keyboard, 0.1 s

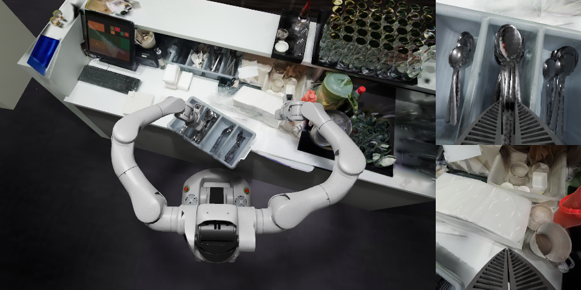R 368 1180 651, 1 91 42, 100 1 -3, 0. L -89 1270 601, 16 97 17, 90 -8 -42, 19. Camera 1393, 1 93 36, 100 -1 0

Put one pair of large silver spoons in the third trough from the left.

L> d12 s7 e1 x6
